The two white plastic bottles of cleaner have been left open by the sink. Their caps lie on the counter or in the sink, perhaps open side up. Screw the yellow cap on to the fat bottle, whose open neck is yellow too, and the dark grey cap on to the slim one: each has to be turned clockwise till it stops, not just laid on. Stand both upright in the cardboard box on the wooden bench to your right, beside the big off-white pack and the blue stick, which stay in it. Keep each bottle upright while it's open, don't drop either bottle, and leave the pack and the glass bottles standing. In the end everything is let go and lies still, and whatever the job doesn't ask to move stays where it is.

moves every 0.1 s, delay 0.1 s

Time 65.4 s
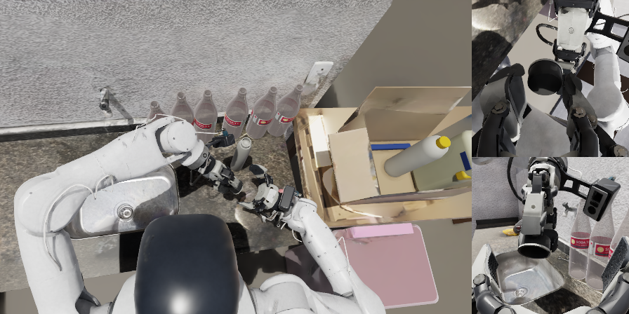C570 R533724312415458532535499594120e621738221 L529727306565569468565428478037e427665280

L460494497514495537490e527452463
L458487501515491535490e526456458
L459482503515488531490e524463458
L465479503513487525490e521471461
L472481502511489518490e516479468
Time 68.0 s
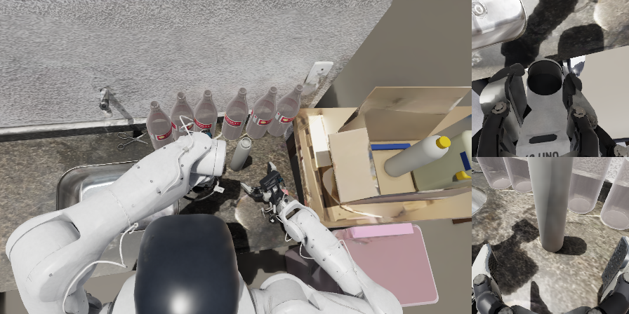C570 R549766334439520577578500562120e626726222 L503719305500600500600500490036e444639256

R502501501e499503498
R507504505500502499500e494515493
R512507511500504498500e487531489
R508509515499504499500e479544490
R500509520500503501500e471554497
R486506524e464558506
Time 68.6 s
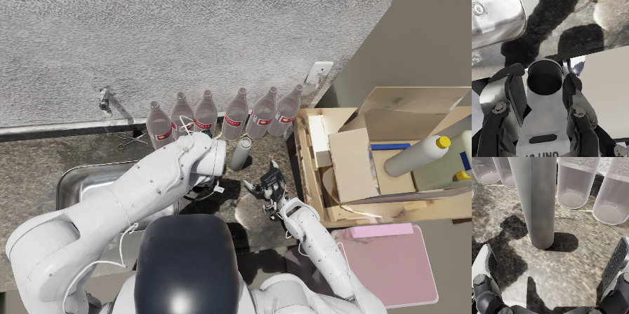C570 R551770338442523578580498560120e620739219 L503719305500600500600500490036e444639256

R473503526500499502500e461555517
R464496525501497503500e461546524
R466493522502497502500e467534524
R476494514501497501500e478520517
R489496506e491508508
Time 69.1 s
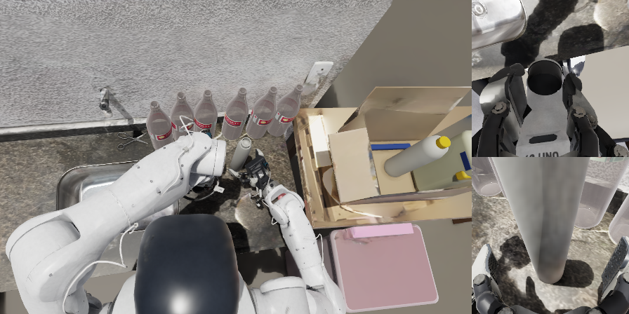C570 R538770348439521577578499562120e603761225 L503719305500600500600500490036e444639256

R497499502
R499502500
R500502500
R500502500
hold
hold
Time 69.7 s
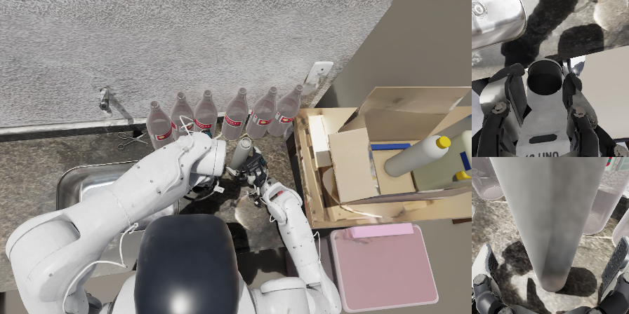C570 R536770349439521576578500563120e601763227 L503719305500600500600500490036e444639256

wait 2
R500500500500500500460
R500500500500500500460
R500500500500500500460
R500500500500500500460
R500500500500500500460
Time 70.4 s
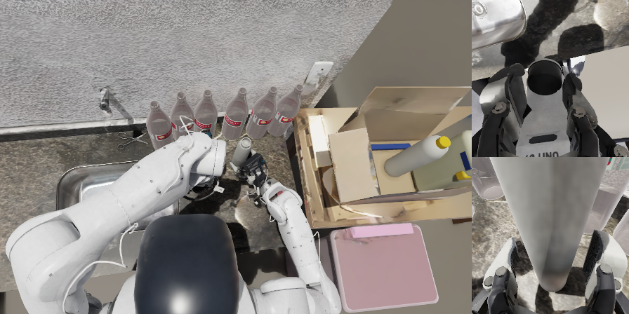C570 R536770349439521576578500563069e601763227 L503719305500600500600500490036e444639256

R500500500500500500460
R500500500500500500460
R500500500500500500460
R500500500500500500460
R494488495
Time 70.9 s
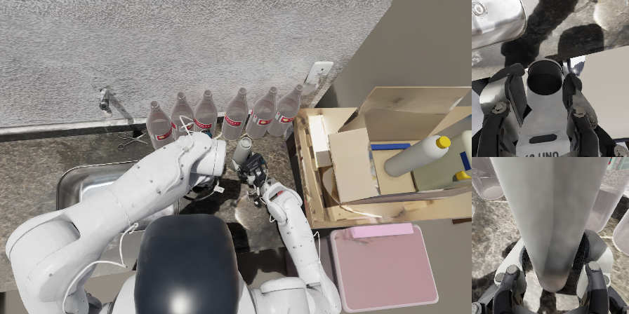C570 R536770349439521576578500563051e601763227 L503719305500600500600500490036e444639256

R489476489
R491478492
R499488498
R502496501
R502496501
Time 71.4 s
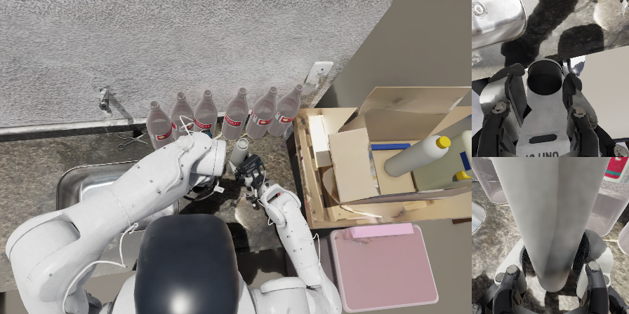C570 R533765346438522576577500563051e601762226 L503719305500600500600500490036e444639256

R502495501
R502495501
R501496501
R500497501
R500498500
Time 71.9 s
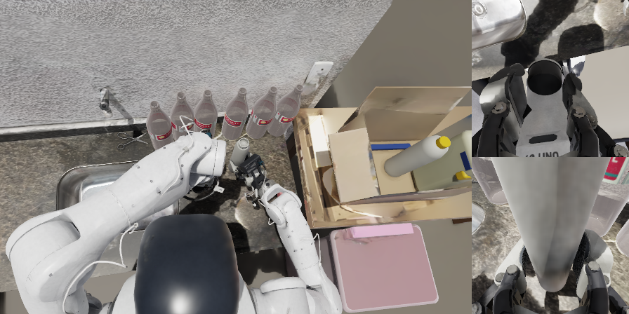C570 R533765346439522576578500563051e601762226 L503719305500600500600500490036e444639256

hold
hold
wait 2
R494499498501499500490e502499501
R477496490502495500490e508494504
R456496477502490499490e515488508
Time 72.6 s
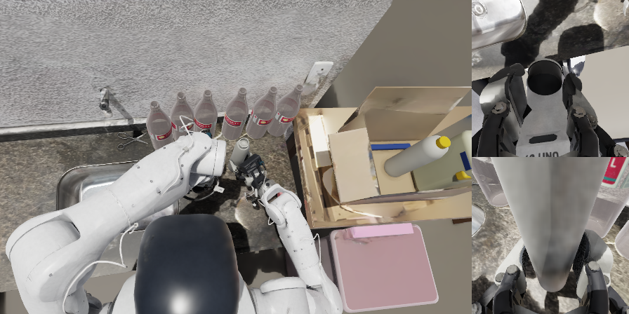C570 R532764346438520576577499564051e603761226 L503719305500600500600500490036e444639256

R442497464502486499490e521482511
R439501452502484499490e524476512
R444506443500484499490e525473512
R454511440498486499490e523472510
R466512444497489500490e519474508
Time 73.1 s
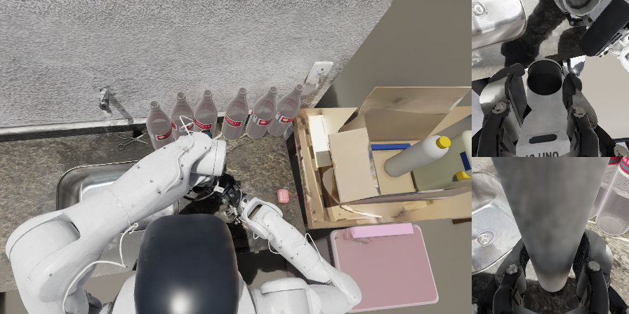C570 R506763324422519560561497579051e613751232 L503719305500600500600500490036e444639256

R478511455496492500490e515478506
R489507471497495499490e509486504
R496503488e504494501
R498501497
hold
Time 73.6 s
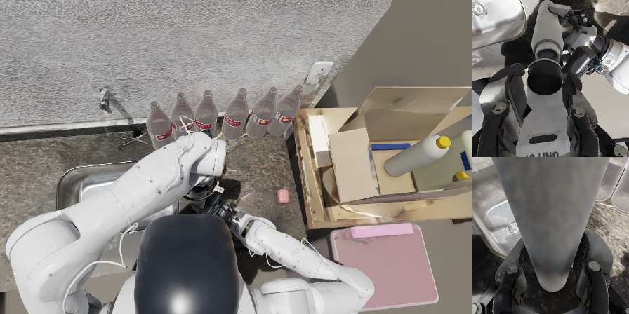C570 R499767308417521552553500585051e618743234 L503719305500600500600500490036e444639256

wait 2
R499502499
R500504500
R500505500
R500505500
R499505499
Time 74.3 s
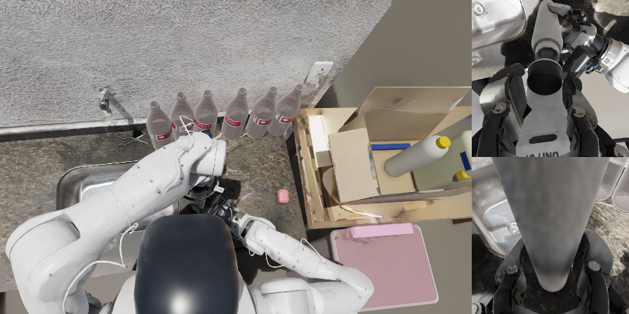C570 R499768308417521552553499585051e618744234 L503719305500600500600500490036e444639256

R500505499
R500505499
R500505499
R499504499
R499504499
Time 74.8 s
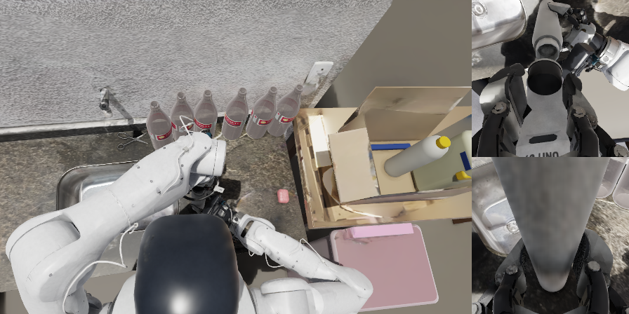C570 R499770308417522552553500585051e618744234 L503719305500600500600500490036e444639256

R499505499
R500506499
R500507498
R500508498
R500509498
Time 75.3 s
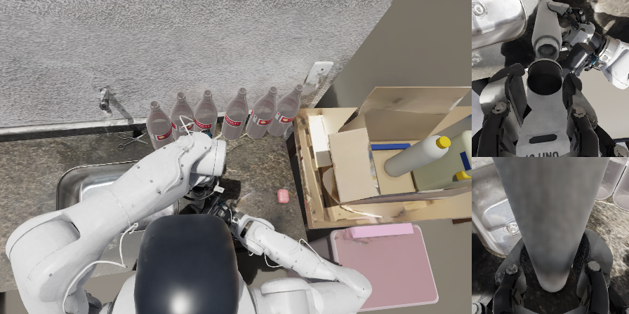C570 R499770309417520552553499585051e617745234 L503719305500600500600500490036e444639256

R500500500500500500490
hold
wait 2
L500504500
L501509501
L501512500
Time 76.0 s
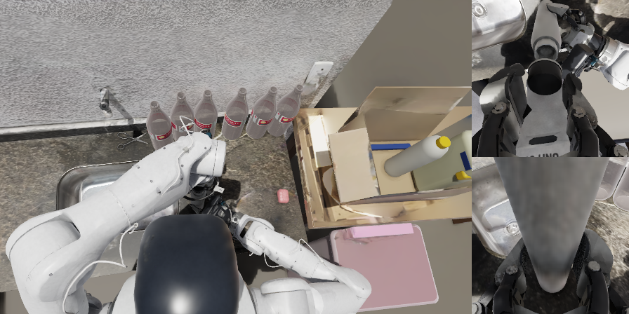C570 R499770309417520552553499585051e617745234 L503720306500600500600500490036e444639256

L500510499e509499496
L500510499e510498494
L498510502
L499511500
L500511499
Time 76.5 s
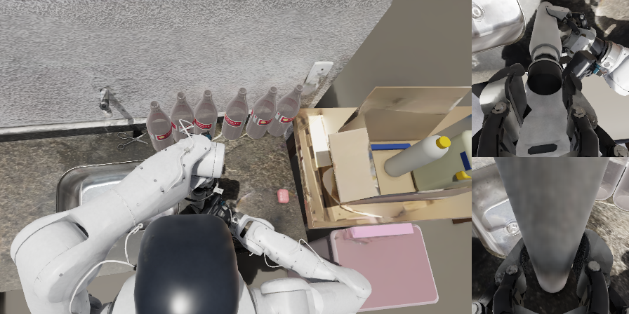C570 R499770309417520552553499585051e617745234 L503724306501600500600499490036e446639255

L500510499
L500509499e507501499
L500509499e508500498
L499509500
L500508499
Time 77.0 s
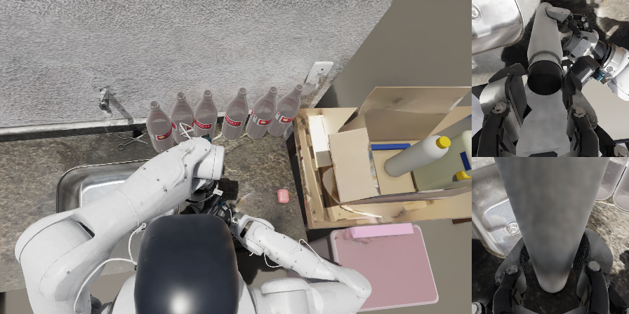C570 R499770309417520552553499585051e617745234 L503729306501600500600499490036e447640256

L500509499
L500510499
L500509499
L499509499
L499510498
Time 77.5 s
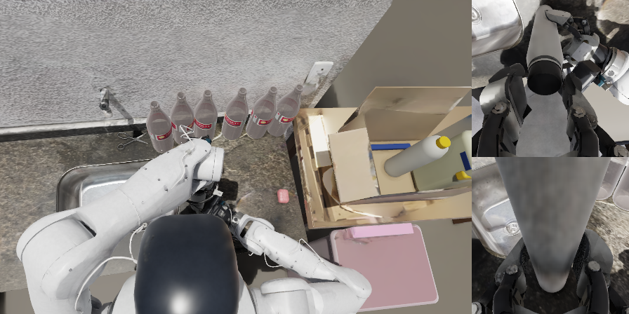C570 R499770309417520552553499585051e617745234 L503731306501600501600499491036e448640256

L499509498
L498508497
L498507497499509502490
L498506497499517502490
L498506497499520502490
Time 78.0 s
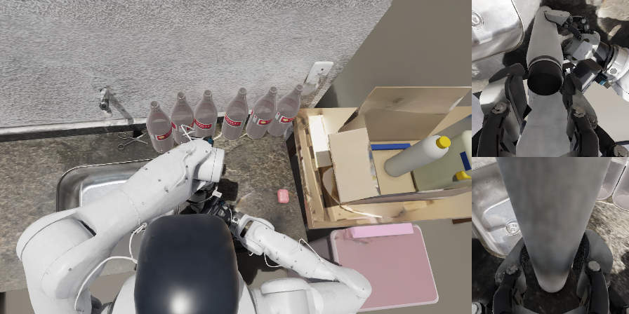C570 R499770309417520552553499585051e617745234 L503731307501600501598499482036e447640256

L498506497499520501490
L498506497498519501490
L498506497498519501490
L498506497499519501490
L498505498499519501490
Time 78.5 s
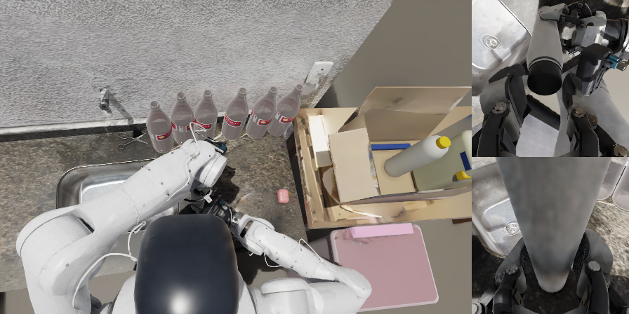C570 R499770309417520552553499585051e617745234 L503731307501600501585500448036e447641258

L498505498499519501490
L498505498499519501490
L498505498499519501490
L498505498499519501490
L498505498499519501490
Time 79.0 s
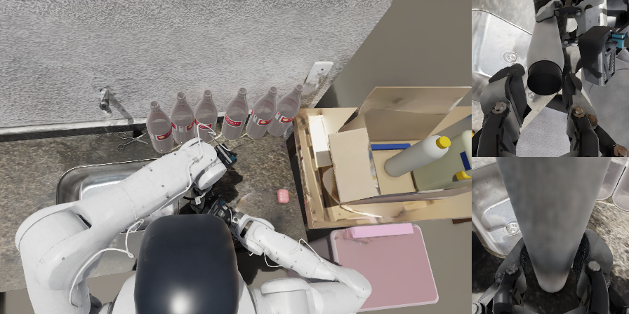C570 R499770309417520552553499585051e617745234 L503732306501600501561500421036e445642260

L498506498499519501490
L498506498499519501490
L498506498499519501490
L498505498499519501490
L497505498499519501490
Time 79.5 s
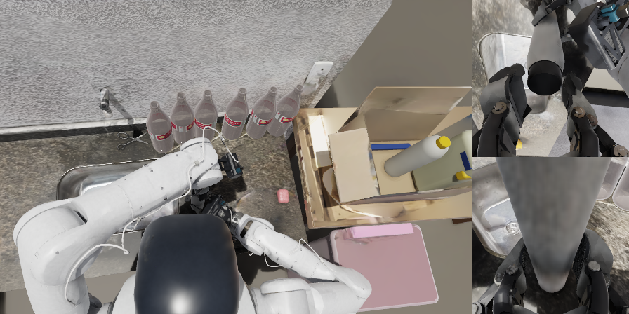C570 R499770309417520552553499585051e617745234 L503732307501600501529501404036e443643261

L497505498499519501490
L498506498499519501490
L498506498499519502490
L497506498499519502490
L498506499499519501490
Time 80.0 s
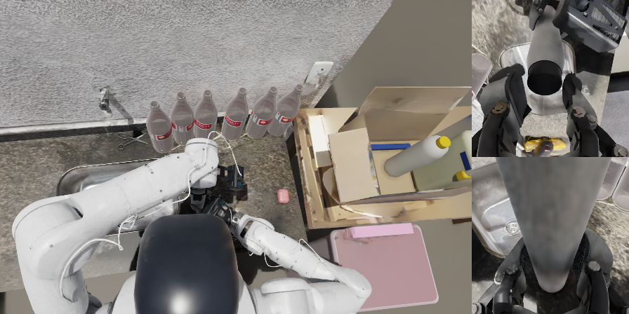C570 R499770309417520552553499585051e617745234 L503732307501600501493501400036e441644264

L498506499499519501490
L498505499499519501490
L498505499499519501490
L498505499499519501490e486516519
L498505499500519501490e485519521
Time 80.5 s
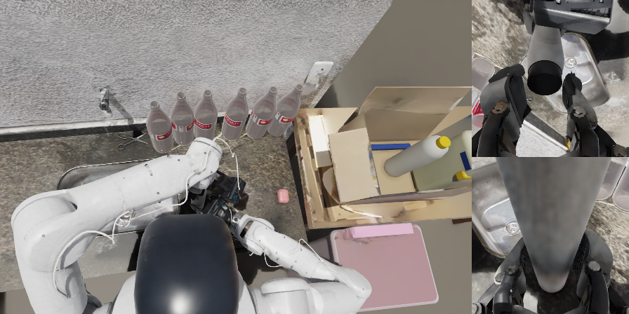C570 R499770309417520552553499585051e617745234 L503732307501600501459501409036e438647267

L498506498499511501490
L498506498499503501490
L498506499
L498506499
L500500500500500500490
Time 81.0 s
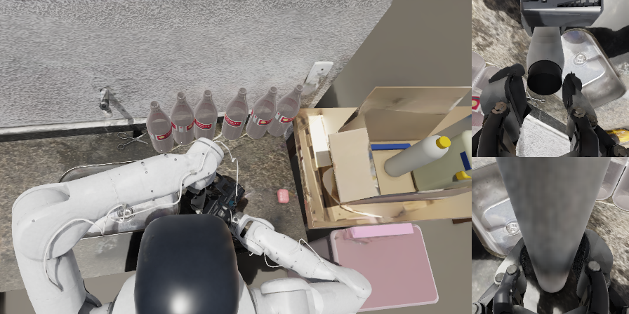C570 R499770309417520552553499585051e617745234 L503732307501600501447501415036e434651271

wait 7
L500501500500500500516
L500501500500500500516
L500501500500500500514
hold
hold
hold
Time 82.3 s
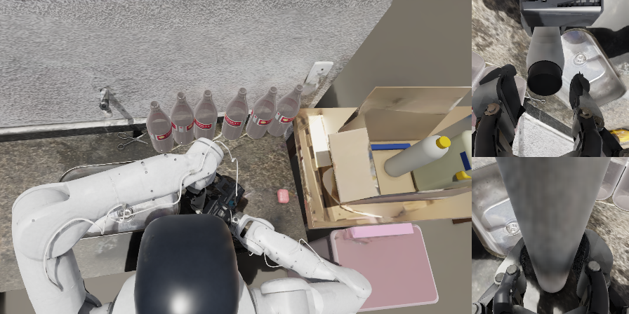C570 R499770309417520552553499585051e617745234 L502732307501600501447501415051e435650271

hold
L500500500500479500500
L500500500499457500500
L497499503500451502500
L497499504501450502500
L497499503501451501500
L497499502500451501500
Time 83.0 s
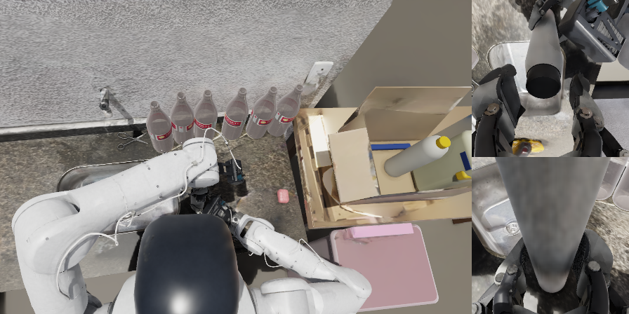C570 R499770309417520552553499585051e617745234 L503733307502600500524499403051e440645265

L498499501500451501500
L499500501500451501500
L499499502500451501500
L498499502500451501500
L499499502501473500500
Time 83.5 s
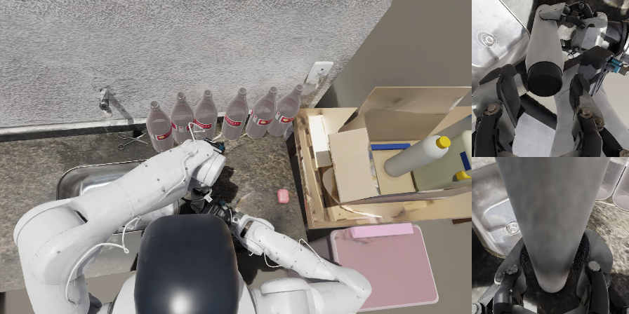C570 R499770309417520552553499585051e617745234 L503733306501600499593499462051e444643261

L499499502501495500500
L500500500500500500460
L500499500500500500460
L500499500500500500461
L500499501500500500464
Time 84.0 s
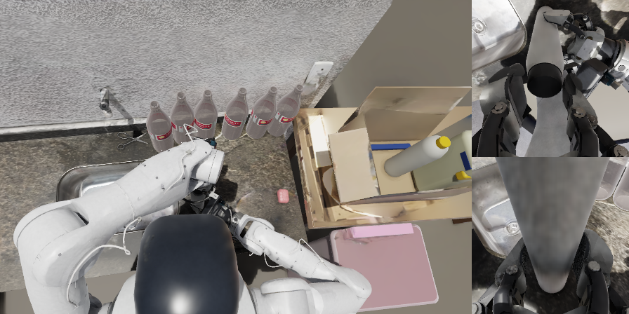C570 R499770309417520552553499585051e617745234 L503733307501600500597499476037e444642261

L500499501500500500464
L500500501500500500464
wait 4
L500500500500508500490
L500501500500516500490
L500503500500519500490
L500500500500500500490
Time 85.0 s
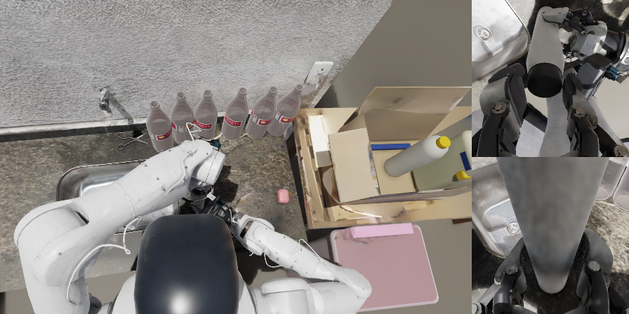C570 R499770309417520552553499585051e617745234 L503733307501600500592499461037e444643261

L500500500500500500490
L500500500500505500490
hold
hold
hold
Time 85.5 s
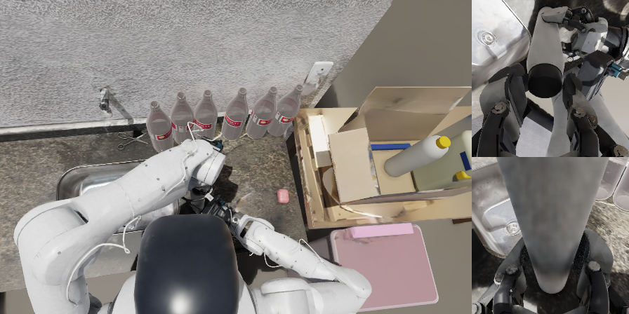C570 R499770309417520552553499585051e617745234 L503733307501600500591499458037e444643261

L500501498500508500490
L501502496500516500490
L500500500500500500490
L500500500500500500490
L500500500500505500490
hold
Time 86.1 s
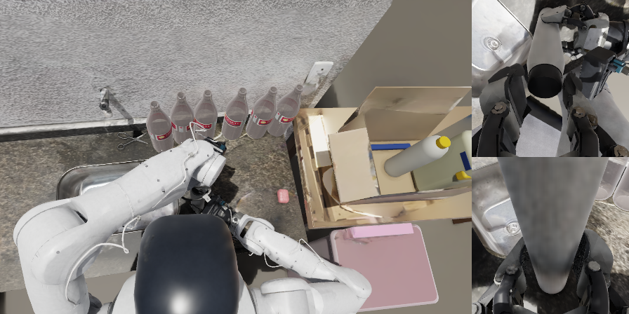C570 R499770309417520552553499585051e617745234 L503732307501600501586500449037e443643261

hold
hold
L500500499500500500529
L500500499500500500529
L500500499500500500525
L500500499500500500507
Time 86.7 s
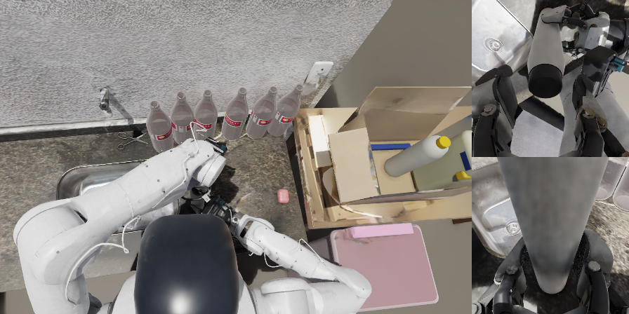C570 R499770309417520552553499585051e617745234 L503732307501600501585500448061e443643261

hold
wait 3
L500484500
L500468500
L483462502
L464464501
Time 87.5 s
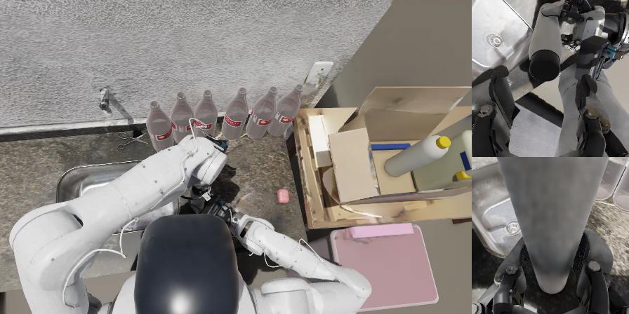C570 R499770309417520552553499585051e617745234 L501725307500600501585500448065e441641258

L454465500
L454466499
L454466499e474489473
L454466499e477491472
L453466499
